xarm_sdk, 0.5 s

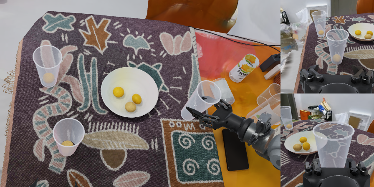R 520 -222 86, 69 56 -47, 63 -77 1, 65. L 293 210 122, 80 -12 -58, -16 -99 -2, 89. Camera 153 212 865, 44 -28 -85, -12 -96 25
right.set_servo_cartesian([520.3, -221.7, 85.7, 179.0, -62.2, 40.1])
right.set_gripper_position(616)
left.set_servo_cartesian([293.4, 210.1, 121.7, -178.5, -54.4, -10.3])
left.set_gripper_position(850)

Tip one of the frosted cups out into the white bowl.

right.set_servo_cartesian([520.3, -220.9, 78.7, 179.7, -62.0, 39.5])
right.set_gripper_position(850)
